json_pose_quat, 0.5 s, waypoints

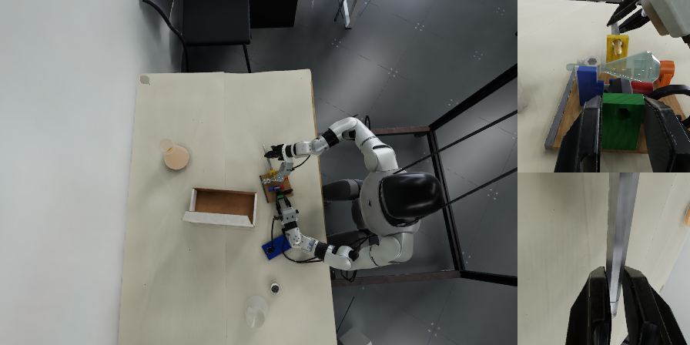R 347 -263 39, 77 -11 -63, 64 11 76, 10. L 314 -85 38, 18 -98 -11, -98 -18 1, 24. Camera 417 89 1143, -2 -25 -97, -100 10 0
{"right": {"position": [0.347, -0.263, 0.039], "rotation": [0.354, 0.621, 0.654, 0.249], "gripper": 0.010}, "left": {"position": [0.314, -0.085, 0.038], "rotation": [0.429, 0.574, -0.473, 0.513], "gripper": 0.024}}

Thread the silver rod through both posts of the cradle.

{"right": {"position": [0.346, -0.266, 0.040], "rotation": [0.358, 0.623, 0.650, 0.248], "gripper": 0.000}, "left": {"gripper": 0.012}}
